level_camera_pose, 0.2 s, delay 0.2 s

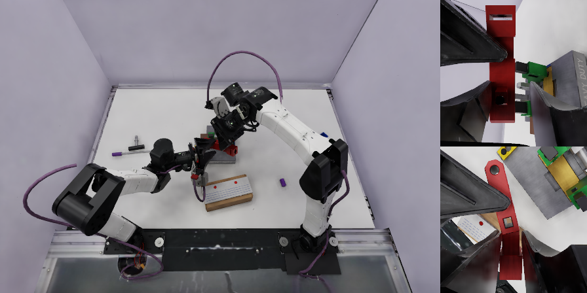R 19 675 413, -48 88 8, 62 27 73, 24. L -20 701 410, 96 10 28, 2 92 -40, 48. Camera 853, 1 86 51, 100 -1 0
R505669353452588508562527573024 L495675352596510528502592460048

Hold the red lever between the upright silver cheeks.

R504669353451587508562528573000 L496673354596508528504592461048
